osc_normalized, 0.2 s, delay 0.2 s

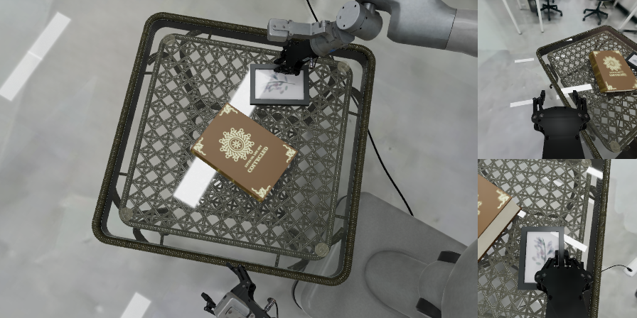R 613 -297 24, 50 28 -82, 50 -87 0, 15. L 464 237 142, 80 -12 -59, -15 -99 0, 69. Camera 481 136 937, 10 -17 -98, -86 -51 0

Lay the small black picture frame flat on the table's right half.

[0.003, -0.002, 0.002, -0.001, -0.004, 0.001, 0.14, 0.000, 0.000, 0.000, 0.000, 0.000, 0.000, -1.00]
